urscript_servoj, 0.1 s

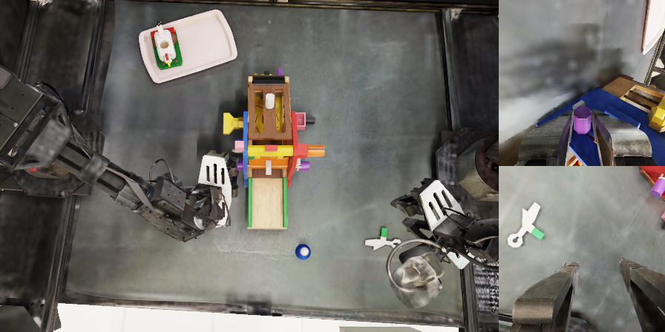R joints 50 -20 41 -30 69 20, -118 -239 162, 25 39 -89, 70 56 45, 36. L joints -25 21 22 51 67 126, -21 73 54, 68 -22 -70, 72 3 70, 19. Camera -225 26 863, 25 2 -97, 5 -100 0
servoj([0.8802, -0.3553, 0.7094, -0.5200, 1.1995, 0.3414]) # right
rq_move(110) # right
servoj([-0.4403, 0.3744, 0.3862, 0.8902, 1.1631, 2.1937]) # left
rq_move(178) # left

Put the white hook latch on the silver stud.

servoj([0.8003, -0.3348, 0.7295, -0.3971, 1.1345, 0.0995]) # right
rq_move(107) # right
servoj([-0.4387, 0.3684, 0.3865, 0.8911, 1.1608, 2.1950]) # left
rq_move(255) # left
